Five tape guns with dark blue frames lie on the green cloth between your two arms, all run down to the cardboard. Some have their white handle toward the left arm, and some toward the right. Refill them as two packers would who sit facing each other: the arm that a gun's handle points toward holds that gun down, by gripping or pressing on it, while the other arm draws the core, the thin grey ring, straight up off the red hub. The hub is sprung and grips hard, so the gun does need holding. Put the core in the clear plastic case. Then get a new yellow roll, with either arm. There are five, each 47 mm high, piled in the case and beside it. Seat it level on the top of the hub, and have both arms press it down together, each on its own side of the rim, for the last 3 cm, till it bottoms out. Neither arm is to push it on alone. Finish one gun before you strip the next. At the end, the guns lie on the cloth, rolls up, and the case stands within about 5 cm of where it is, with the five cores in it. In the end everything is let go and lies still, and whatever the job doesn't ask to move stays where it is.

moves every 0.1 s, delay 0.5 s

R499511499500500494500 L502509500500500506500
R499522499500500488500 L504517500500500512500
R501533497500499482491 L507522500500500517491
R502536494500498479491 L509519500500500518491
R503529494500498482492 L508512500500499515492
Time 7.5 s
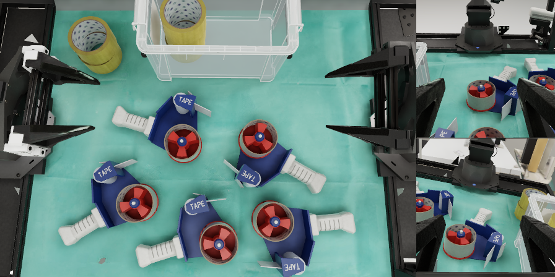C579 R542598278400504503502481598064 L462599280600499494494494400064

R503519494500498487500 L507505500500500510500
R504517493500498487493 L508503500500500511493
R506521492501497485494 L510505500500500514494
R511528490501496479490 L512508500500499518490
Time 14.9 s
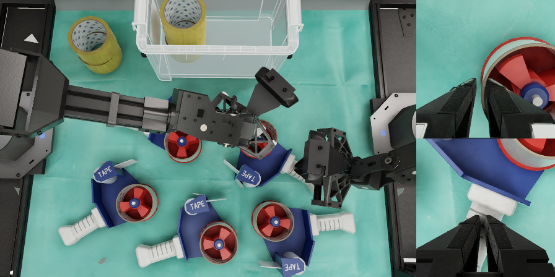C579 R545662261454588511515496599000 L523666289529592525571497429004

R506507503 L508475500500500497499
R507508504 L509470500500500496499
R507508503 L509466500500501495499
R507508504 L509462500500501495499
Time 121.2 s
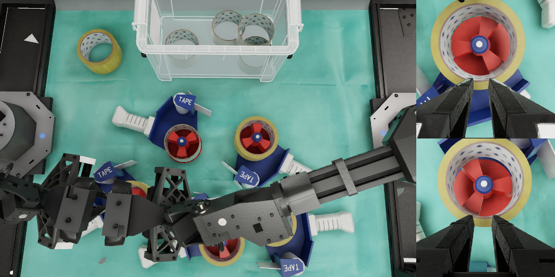C579 R467645239446583509510496599012 L453646244550585487483495402012

hold
hold
R502513501500500499500 L498510500501500500500
R503525502501500498500 L497521501
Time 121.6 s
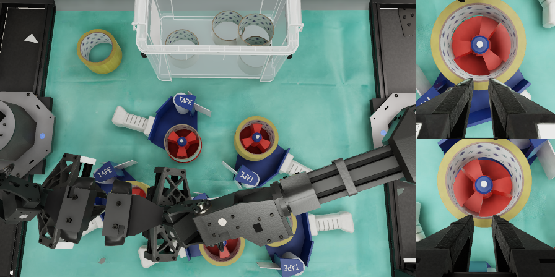C579 R467645239445583509510496599012 L453646244550586487483495402012

R504530503 L497520501
R504529503501500497500 L498513501
R505528503 L499512501
R506536504501501497500 L499517502
R508540505501501496500 L498520503
R508535506501500496500 L498518504
R509534506501500496500 L498516504
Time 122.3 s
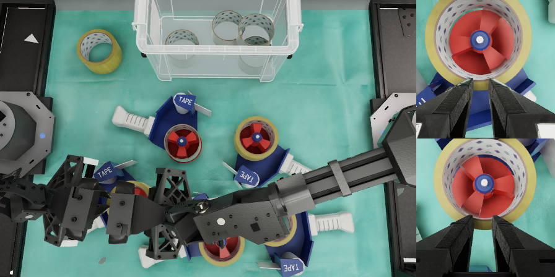C579 R467649239445583509510496599012 L452651244550585488483496402012

R509534507501501496500 L498515504
R510532507501501495500 L498512504
R511532507502501494500 L497511505
R510530507502501494500 L497509505502499503500
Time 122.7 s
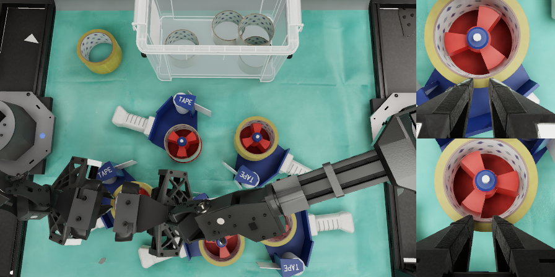C579 R467655239444582508510496599012 L452657244550585487483496402012

R509527507501501494500 L497508505502499503500
R506514505501501495500 L499503502
R504501504501501495500 L502497500501499502500
R504491504501502495500 L502488499
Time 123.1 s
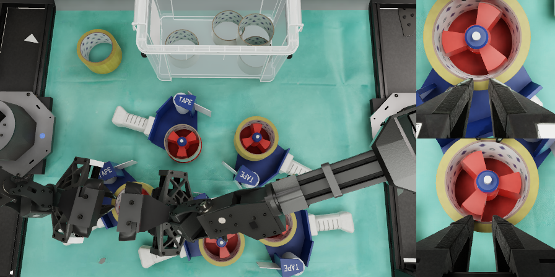C579 R466656238442581508509497600012 L452659244552584486482495402012

R503480504501501496500 L501480500
R502482503 L502482500
R499484502 L504485498
R498485501 L505490497
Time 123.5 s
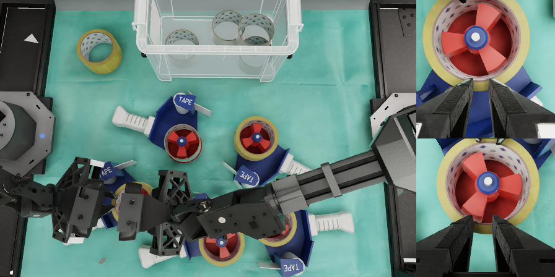C579 R466656238441581507509497600012 L452659244552585486482495402012

R498486502 L505492497
R498487502 L505492497
R498487502 L505492497
R499489502 L503494498
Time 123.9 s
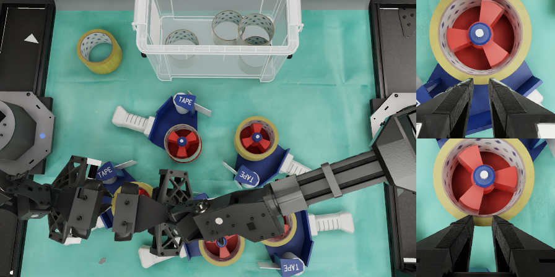C579 R468656239447584509510495599012 L451656245549586488482497402012

R499492501 L502496499
R499496501 L501498500
hold
hold
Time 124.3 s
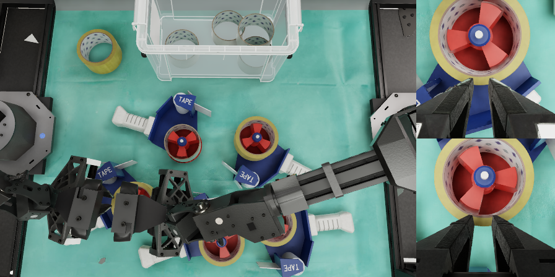C579 R468654239446584509510496599012 L452655245549586488483496402012

hold
hold
R507496506500494498500 L502495509500502500500
R513493512501488496500 L503490518500504499500
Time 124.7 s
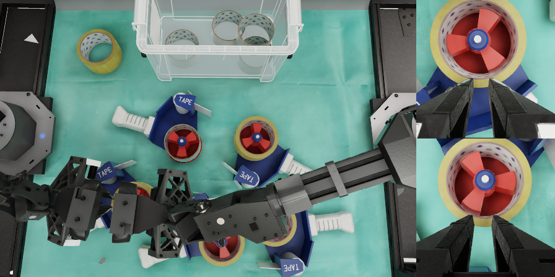C579 R467652239445583509509496599012 L452654244550585487483496402012

R518494520501484494500 L505491528499504499500
R520499525500482492500 L505495532499504500500
R520502523500482491500 L504500533499503501495
R520504521500484491500 L502503531499503501495
R520506518500484491500 L502505529499503501500
R519506516501484491500 L502505527499503502500
